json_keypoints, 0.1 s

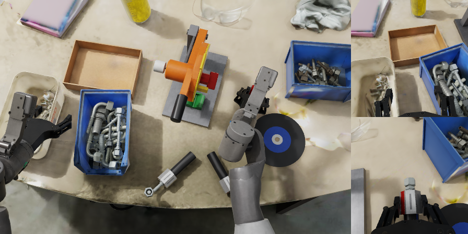R 558 -208 69, 71 -33 -62, -42 -91 0, 36. L 466 308 153, 77 -26 -58, -30 -95 3, 72. Camera 118 9 1100, 34 0 -94, 0 -100 0
{"right": {"points": [472.3, -168.7, 143.2, 569.7, -182.7, 69.1, 546.4, -233.4, 69.0]}, "left": {"points": [373.6, 338.5, 222.6, 452.8, 263.4, 154.6, 480.1, 351.6, 151.8]}}

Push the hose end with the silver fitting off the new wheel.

{"right": {"points": [492.3, -147.6, 118.7, 579.8, -184.8, 45.0, 570.2, -202.3, 45.0]}}
